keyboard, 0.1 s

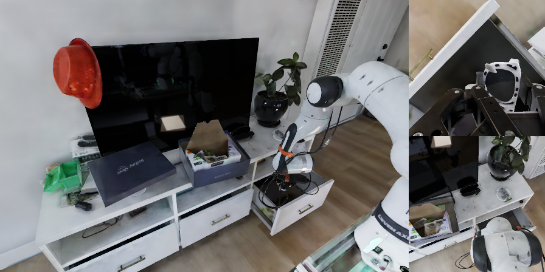R 469 870 829, 2 100 4, -96 1 28, 42. Camera 1229, 0 53 85, 100 -1 0

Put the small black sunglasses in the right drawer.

> f9 s1 x39
